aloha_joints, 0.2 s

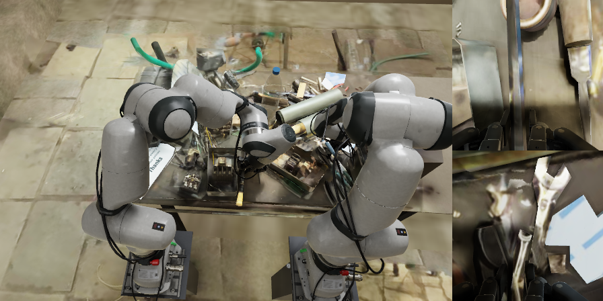R joints 2 19 -13 -141 5 155 -38, 451 -412 23, -6 -2 -100, 38 -93 0, 28. L joints -8 35 -42 -123 48 121 -80, 345 -16 19, 4 39 -92, -8 -92 -39, 25. Camera -197 24 1115, 50 3 -86, 5 -100 -1
[-0.139, 0.612, -0.734, -2.155, 0.831, 2.118, -1.389, 0.29, 0.030, 0.323, -0.231, -2.459, 0.082, 2.713, -0.662, 0.31]

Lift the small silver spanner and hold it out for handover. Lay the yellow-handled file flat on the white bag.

[-0.139, 0.612, -0.734, -2.155, 0.831, 2.118, -1.389, 0.28, 0.027, 0.333, -0.228, -2.449, 0.087, 2.711, -0.665, 0.31]
